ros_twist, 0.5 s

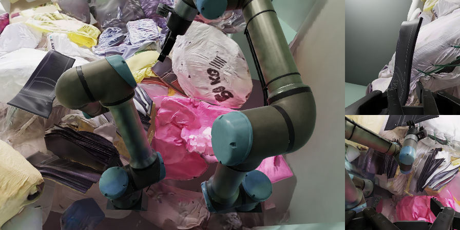R 443 96 573, -22 47 -85, 96 -7 -29, 87. L 499 589 338, 23 94 -25, 25 -30 -92, 36. Camera -159 32 1140, 50 2 -87, 2 -100 -1

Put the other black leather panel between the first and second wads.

right_twist: {linear: {x: 0.000, y: 0.000, z: 0.000}, angular: {x: 0.00, y: 0.00, z: 0.00}}
right_gripper: {position: 0.088}
left_twist: {linear: {x: 0.001, y: 0.011, z: 0.001}, angular: {x: 0.00, y: -0.02, z: 0.00}}
left_gripper: {position: 0.037}
